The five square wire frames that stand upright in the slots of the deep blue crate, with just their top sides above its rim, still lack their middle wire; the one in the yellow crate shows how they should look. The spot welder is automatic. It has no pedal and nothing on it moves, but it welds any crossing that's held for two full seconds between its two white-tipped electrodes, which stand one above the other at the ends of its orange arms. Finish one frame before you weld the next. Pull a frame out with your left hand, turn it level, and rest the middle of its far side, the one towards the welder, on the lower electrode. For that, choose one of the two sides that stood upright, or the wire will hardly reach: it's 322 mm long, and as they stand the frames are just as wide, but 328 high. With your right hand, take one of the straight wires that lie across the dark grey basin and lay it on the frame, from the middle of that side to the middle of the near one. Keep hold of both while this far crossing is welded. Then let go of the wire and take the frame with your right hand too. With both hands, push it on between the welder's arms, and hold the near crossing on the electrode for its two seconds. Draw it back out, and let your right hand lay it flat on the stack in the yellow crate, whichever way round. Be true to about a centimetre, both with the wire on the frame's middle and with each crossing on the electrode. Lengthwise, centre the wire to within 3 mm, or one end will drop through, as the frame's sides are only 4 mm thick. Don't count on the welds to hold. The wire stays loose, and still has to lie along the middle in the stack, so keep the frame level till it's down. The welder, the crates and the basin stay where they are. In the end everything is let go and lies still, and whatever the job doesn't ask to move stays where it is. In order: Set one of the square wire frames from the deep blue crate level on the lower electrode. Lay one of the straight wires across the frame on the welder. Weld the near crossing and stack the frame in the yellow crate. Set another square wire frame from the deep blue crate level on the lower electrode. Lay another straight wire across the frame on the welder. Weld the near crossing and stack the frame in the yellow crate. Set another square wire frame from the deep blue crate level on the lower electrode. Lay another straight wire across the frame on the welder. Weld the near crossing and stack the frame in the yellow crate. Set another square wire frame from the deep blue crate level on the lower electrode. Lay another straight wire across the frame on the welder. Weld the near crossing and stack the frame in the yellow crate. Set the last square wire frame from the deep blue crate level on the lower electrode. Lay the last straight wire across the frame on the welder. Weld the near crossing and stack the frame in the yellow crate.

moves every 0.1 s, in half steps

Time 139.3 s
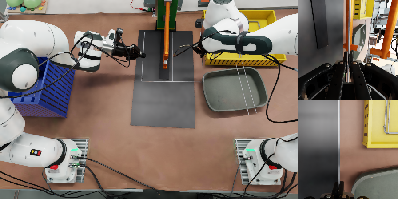C571 R561712395504600498600496497004e618595304 L483714397591542499542409501006e389604318

R433526649496494504496 L535510625500504494494
R429528634498494504496 L534510611500504494493
R430528612498494506496 L536508589500506492493
R432528595498494506496 L536504573500506492494
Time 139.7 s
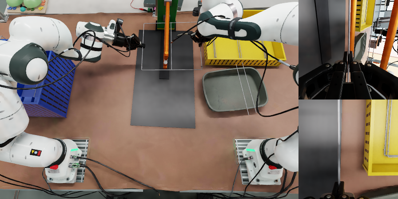C571 R560713412505600498600495497004e615603316 L482715414591542501542409501006e389612326

R434528571498494506496 L539502549500508492494
R437526555498496506496 L541498533500508492494
R437526537498496508496 L542496517500508494494
R437526525498496508496 L542494507500510494494
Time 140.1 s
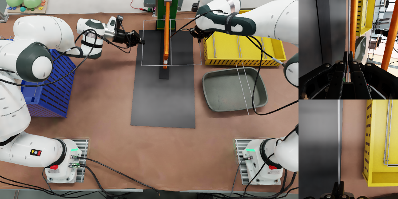C571 R560713418505600497600495498004e614608320 L482716419591542501542409501006e390616329

R438526517498496508496 L540494499500510494494
R438526515498496508496 L540494495500510494494
R438526513498496508496 L540494495498510494494
R438528513498496508496 L540494493498510494494
R438528513498496508496 L540494493498510494494
R438528513498496508496 L540496493498510494494
R438528513498496508496 L540496493498510494494
R432530519500496510496 L536494497500508494494
